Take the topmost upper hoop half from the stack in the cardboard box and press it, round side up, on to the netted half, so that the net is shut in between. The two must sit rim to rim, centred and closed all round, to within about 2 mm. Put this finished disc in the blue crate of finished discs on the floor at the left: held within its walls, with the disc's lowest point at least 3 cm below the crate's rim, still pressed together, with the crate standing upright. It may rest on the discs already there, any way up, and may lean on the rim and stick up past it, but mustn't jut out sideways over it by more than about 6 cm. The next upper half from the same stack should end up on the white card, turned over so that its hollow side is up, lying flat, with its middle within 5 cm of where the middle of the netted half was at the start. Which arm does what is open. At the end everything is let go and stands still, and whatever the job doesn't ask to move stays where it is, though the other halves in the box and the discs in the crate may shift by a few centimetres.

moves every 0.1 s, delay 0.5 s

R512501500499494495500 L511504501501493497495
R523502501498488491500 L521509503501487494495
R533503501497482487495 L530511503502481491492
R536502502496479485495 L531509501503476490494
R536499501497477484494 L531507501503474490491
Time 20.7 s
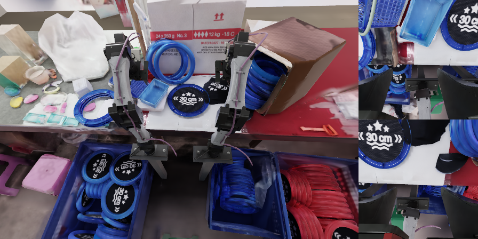C558 R554642388501589546600501496087 L439642396504589546600499494087

R536496502498476483500 L530507501503472489494
R538494502499476482500 L530508503503472489492
R539494503499475482500 L530509503503471489494
R540494505499475482495 L530509503504471489491
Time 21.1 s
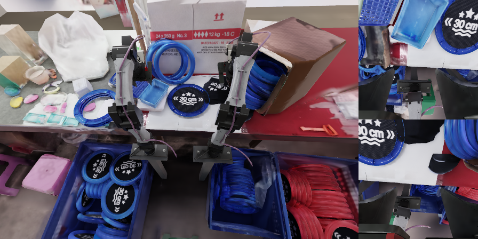C558 R564645388504591542599491510082 L449648397504589546599491508077

R540494506499475481495 L528508503504471489494
R540494506499476481494 L527507504504471490492
R540495504498476481500 L528507505504471490494
R540497503497476482495 L517504505504478492500
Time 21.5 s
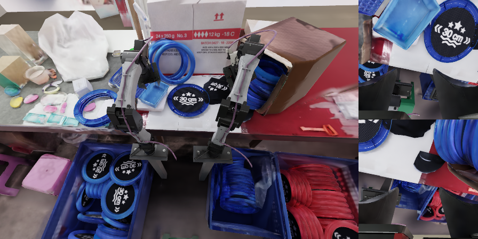C558 R575646387508592539592479532079 L460652398502588548594482530066

R539500503496476482500 L506501504503484495500
R538503502495476482500 L500499504503490498500
R537504502494476483500 L500498502503494499500
R538504503493477484495 L500498502502497500500
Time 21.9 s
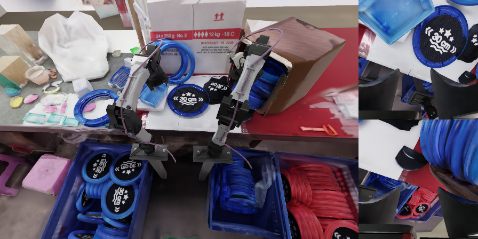C558 R586646388513590540580466549073 L470655398499587549584474548057

R537504505494479485495 L500498501
R527503505495483489500 L500498501
R521502507497488493500 L500498501
R519501510498493496500
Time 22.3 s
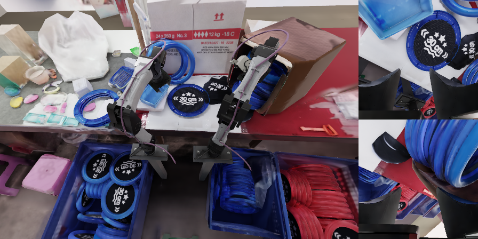C558 R598646389520589542562456565070 L471656399496587549576470558057

R519498512500495497500
R517493512502497497500
R514489510503498497500
R512488509504498498500
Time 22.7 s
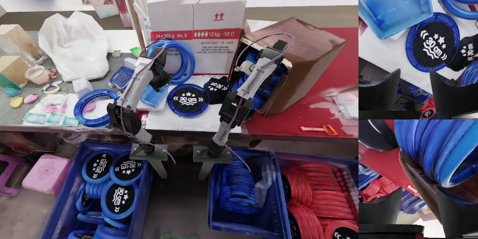C558 R608648390523589540544454577065 L471656399495586550575470559057

R511490508503498498500
R510492508503498499500
R509492508503498499500
R508492507503498499500
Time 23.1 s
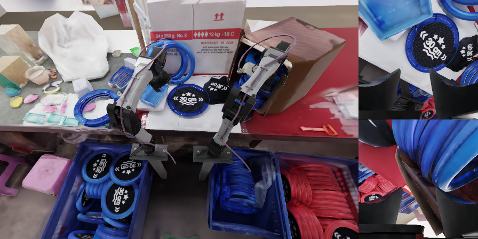C558 R613649393523589539542455579065 L471656399495586551575470559057

R505492505503498499500
R503493504
R502493503
R502493503
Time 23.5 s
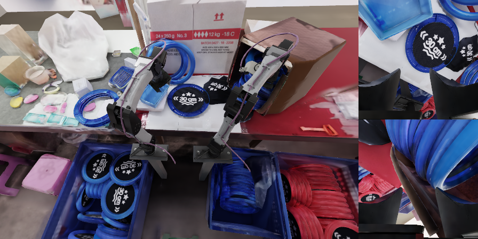C558 R616649394524589539541454579065 L471656399495586551575470559057

R502492503
R502493503
R501494503
R500497502
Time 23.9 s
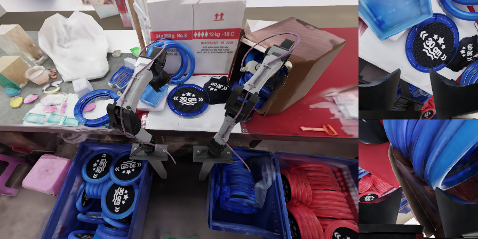C558 R617649395524589540541454579065 L471656399495586551575470559057

R500498501
hold
hold
hold
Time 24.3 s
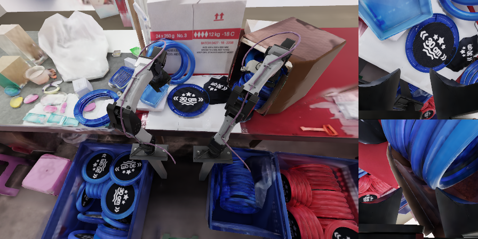C558 R617647395524588542540452578065 L471656399495586551575470559057

R506500506499501499500
R511500510
R513502512498501498500
R509503510
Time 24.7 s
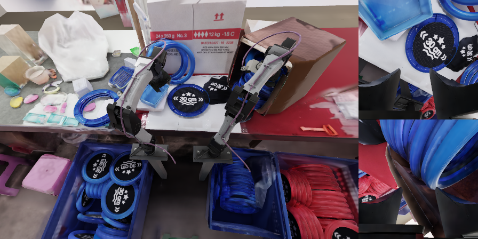C558 R617647396524588542539452578065 L471656399495586551575470559057

R505502509
R504500507
R503500507
R501501505
R499503505
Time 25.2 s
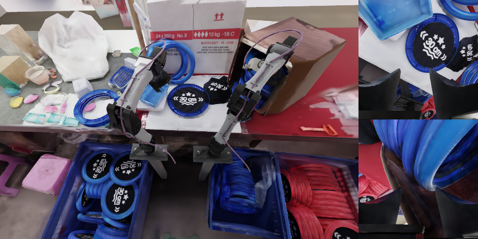C558 R621648400524587542539451578065 L471656399495586551575470559057

R499505505
R499505506
R500504504
R500503503
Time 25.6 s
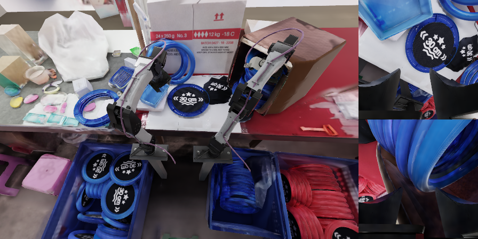C558 R623647402525587542539451578065 L471656399495586551575470559057

R500501502
R500501502
R500501502
R500501502
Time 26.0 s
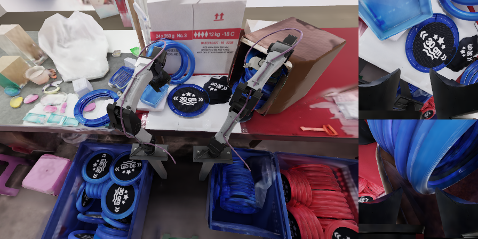C558 R622649403524588542539452579065 L471656399495586551575470559057

hold
hold
R500502499
R500502499
R500502500
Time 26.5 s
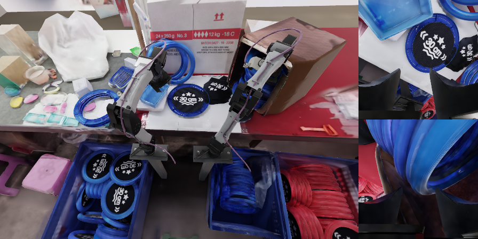C558 R622649403525587542539452578065 L471656399495586551575470559057

R499502500
R499502500
R499502500
R499502500
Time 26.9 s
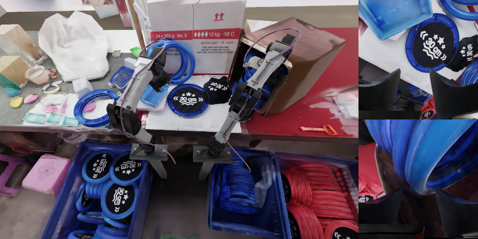C558 R623648404526587541539452578065 L471656399495586551575470559057

R500502500
R500502500
R500502500
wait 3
R499505500
R498508502
R498509503
R498505503
R498502500
R497498499
R496492497503500498500
R496492496
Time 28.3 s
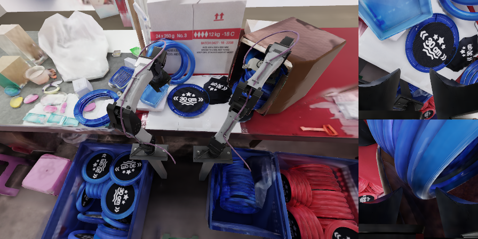C558 R623653405525589539540454579065 L471656399495586551575470559057

R496491497
R497491497
R497491497
R497491497
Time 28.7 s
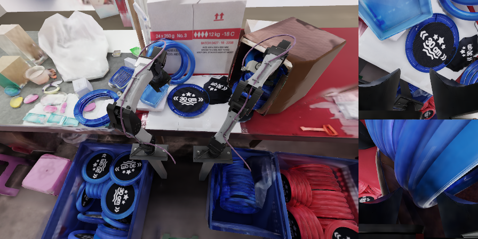C558 R623657406525589539540454579065 L471656399495586551575470559057

R498490498
R498490499502500499460
R499491499502500499460
R499495499501500500460
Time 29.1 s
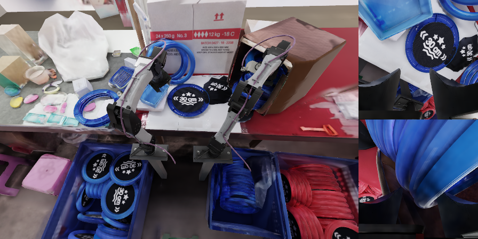C558 R622657405525589539540454579065 L471656399495586551575470559057

R500500501500499500466
R500500501500499500466
R500500501500499500466
hold
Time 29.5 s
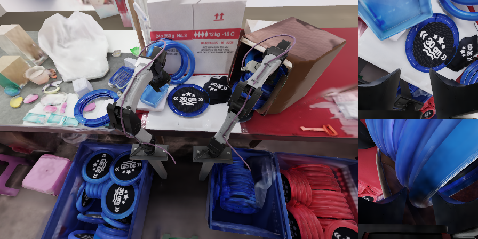C558 R622654405526588541540452578036 L471656399495586551575470559057

hold
R500494501
R499487500
R496486499
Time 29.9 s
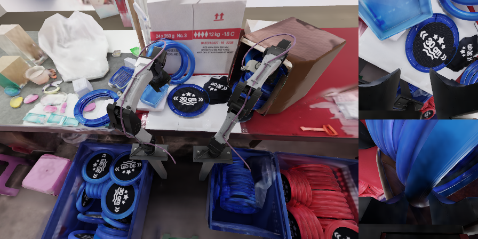C558 R622654404526588541540452578035 L471656399495586551575470559057

R497490502
R495495501
R494493499
R493492497
R492491495
R491490494
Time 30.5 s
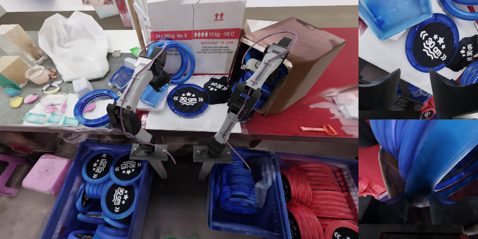C558 R620652403525588540539453579035 L471656399495586551575470559057

R492491495
R495494496
R497496497
R497497497
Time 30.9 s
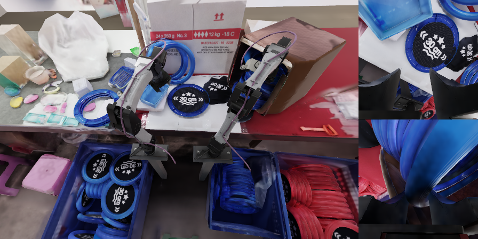C558 R619651403525588540539453579035 L471656399495586551575470559057

R497497497
R497497497
R498496498
R499497499
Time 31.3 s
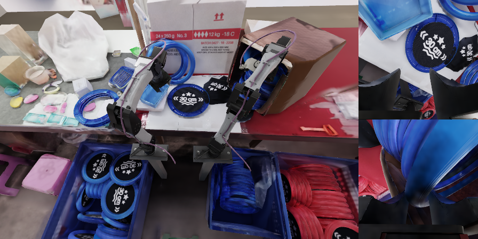C558 R618650402525588540538453579035 L471656399495586551575470559057

hold
hold
hold
hold
hold
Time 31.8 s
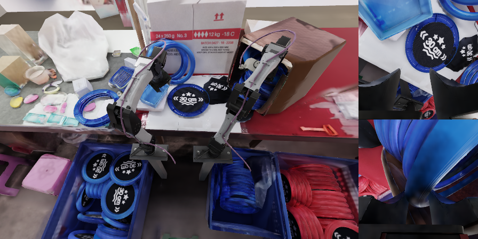C558 R617649402525588541539452579035 L471656399495586551575470559057

R491500494
R480500487
R469497479
R466494477
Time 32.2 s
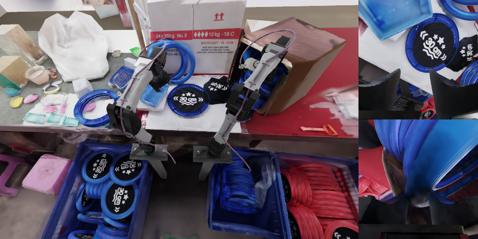C558 R617649402525588541540452579035 L471656399495586551575470559057

R470494480
R471498480
R471502480
R473503481
R472501480
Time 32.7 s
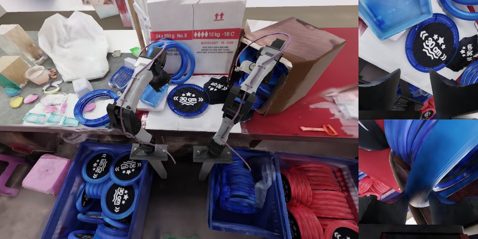C558 R606648395525588541538452579035 L471656399495586551575470559057

R470501478
R471502479
R470502480498502501490
R468503481498502501490
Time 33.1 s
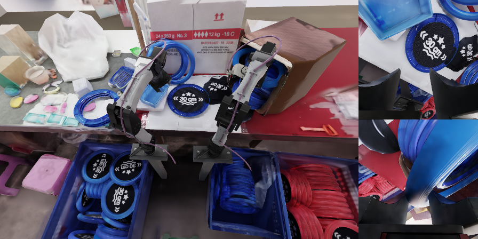C558 R596648389525587542538451579035 L471656399495586551575470559057

R469504482497503501490
R467503486498503501490
R466504489498504500490
R466506490497504500490
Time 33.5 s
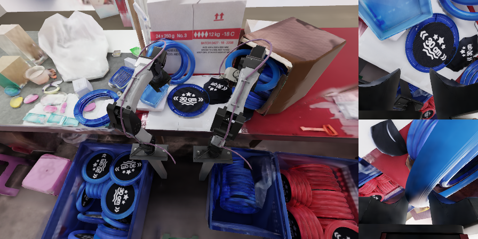C558 R584646382525586544536450579035 L471656399495586551575470559057

R470514493497504499490
R473522496497503497490
R479524497497502497490
R484528500497501496490
